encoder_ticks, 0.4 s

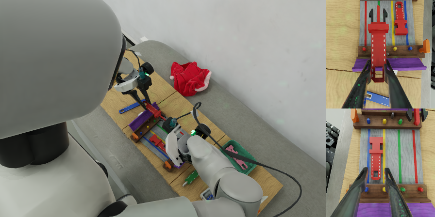R joints -72 -36 109 3 57 21 9, 251 -28 104, 0 69 -73, 100 0 0, 24. L joints -85 38 -127 19 -57 -35 -13, 295 109 122, 1 -66 -75, -100 -1 0, 17. Camera 22 -224 755, 40 38 -84, 69 -73 0
1227,1637,3285,2084,2698,2292,2151,24,1081,2486,601,2264,1399,1647,1903,17

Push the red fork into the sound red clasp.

1252,1667,3293,2129,2679,2290,2128,24,1081,2486,601,2264,1399,1647,1903,0
